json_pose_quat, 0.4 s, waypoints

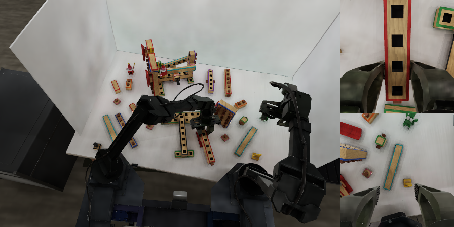R 225 -361 259, 18 -5 -98, -31 -95 0, 55. L 238 -114 48, -27 -5 -96, -27 96 3, 31. Camera -197 31 996, 50 3 -87, 7 -100 1
{"right": {"position": [0.225, -0.361, 0.259], "rotation": [0.012, 0.983, -0.158, 0.091], "gripper": 0.055}, "left": {"position": [0.238, -0.114, 0.048], "rotation": [0.141, 0.137, -0.980, 0.005], "gripper": 0.031}}

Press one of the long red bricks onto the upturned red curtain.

{"right": {"position": [0.227, -0.363, 0.257], "rotation": [0.017, 0.983, -0.158, 0.088], "gripper": 0.056}, "left": {"position": [0.237, -0.118, 0.048], "rotation": [0.133, 0.128, -0.983, 0.006], "gripper": 0.055}}
